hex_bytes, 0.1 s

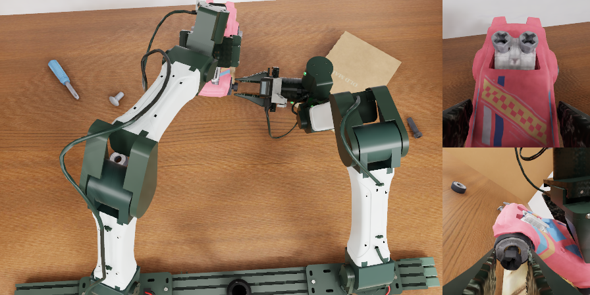R 34 784 431, -100 2 9, 6 -55 83, 33. L -28 742 525, 9 70 71, 99 0 -13, 88. Camera 886, -1 94 33, 100 1 0

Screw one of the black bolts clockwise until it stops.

8097F88187EA7E5659A338008008008008008002C8
